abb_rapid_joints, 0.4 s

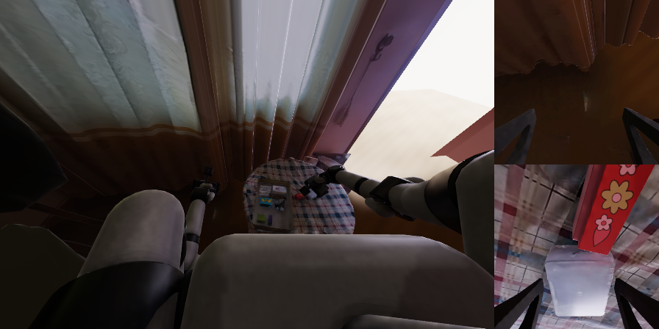R joints -31 28 -36 -45 -61 -19 -50, 521 -333 24, 6 -12 -99, 89 46 0, 72. L joints 17 16 2 -109 -4 42 -3, 529 283 78, 71 14 -69, -3 -97 -22, 89. Torso joints 508. Base. Camera 65 61 722, 70 0 -72, 0 -100 0
T_ROB_R: MoveAbsJ [-30.7,27.8,-36.1,-45.1,-61.4,-19.0,-50.5], vmax, fine, tool0;
T_ROB_R: g_MoveTo 71.5;
T_ROB_L: MoveAbsJ [17.4,15.7,2.4,-109.0,-4.2,42.5,-2.5], vmax, fine, tool0;
T_ROB_L: g_MoveTo 89.2;
Set_torso [508.2];
Set_base [0.0,0.0,0.0];

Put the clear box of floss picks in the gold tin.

T_ROB_R: MoveAbsJ [-30.6,27.2,-35.1,-44.3,-62.0,-19.6,-50.4], vmax, fine, tool0;
T_ROB_R: g_MoveTo 57.2;
T_ROB_L: g_MoveTo 89.8;
